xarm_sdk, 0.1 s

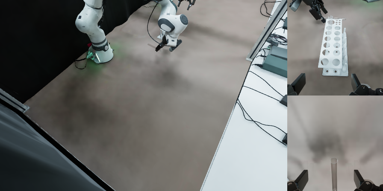R 352 -234 25, -52 7 -85, -14 -99 0, 88. L 348 154 163, -8 -67 -74, -99 12 0, 88. Camera 859 -1134 859, -36 44 -83, 83 55 -7
right.set_servo_cartesian([352.2, -234.1, 25.0, 179.9, 31.6, -7.9])
right.set_gripper_position(846)
left.set_servo_cartesian([348.1, 154.0, 163.3, -179.8, -42.2, -96.9])
left.set_gripper_position(850)

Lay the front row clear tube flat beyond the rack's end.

right.set_servo_cartesian([354.1, -237.8, 72.8, 179.8, 31.4, -8.1])
right.set_gripper_position(848)
left.set_servo_cartesian([348.3, 154.1, 163.3, -179.7, -42.2, -97.1])
